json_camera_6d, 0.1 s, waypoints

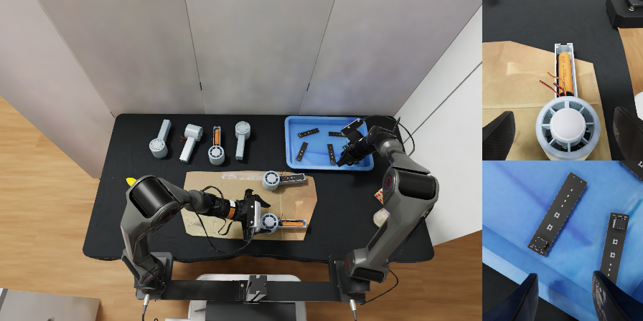R 391 -12 1073, -10 26 96, 83 -52 22, 40. L 83 189 949, 84 28 47, -4 89 -46, 78. Camera 1013, 0 -46 -89
{"right": {"position": [0.391, -0.012, 1.073], "rotation": [-0.553, -0.817, 0.161, 0.828, -0.517, 0.220], "gripper": 0.040}, "left": {"position": [0.083, 0.189, 0.949], "rotation": [0.542, -0.371, -0.754, -0.039, 0.885, -0.463], "gripper": 0.078}}

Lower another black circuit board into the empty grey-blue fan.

{"right": {"position": [0.416, -0.022, 1.085], "rotation": [-0.465, -0.869, 0.170, 0.879, -0.430, 0.205], "gripper": 0.038}, "left": {"position": [0.083, 0.189, 0.949], "rotation": [0.541, -0.366, -0.757, -0.039, 0.889, -0.457], "gripper": 0.077}}
